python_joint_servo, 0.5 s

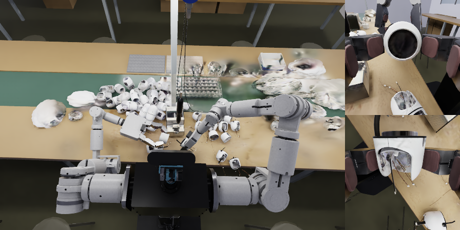R joints 35 83 124 100 -46 30 -3, 366 -104 129, 11 20 -97, 81 -58 -3, 42. L joints -111 -94 89 -94 -82 111 66, 384 38 188, -26 -94 -20, -96 27 0, 47. Camera -190 8 1415, 52 -1 -85, 2 -100 2
right.servo_j([0.605, 1.443, 2.158, 1.744, -0.800, 0.522, -0.057])
right.gripper.move(0.042)
left.servo_j([-1.939, -1.635, 1.545, -1.642, -1.431, 1.935, 1.149])
left.gripper.move(0.047)

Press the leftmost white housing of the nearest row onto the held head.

right.servo_j([0.477, 1.501, 2.320, 1.618, -0.881, 0.590, -0.266])
right.gripper.move(0.030)
left.gripper.move(0.031)
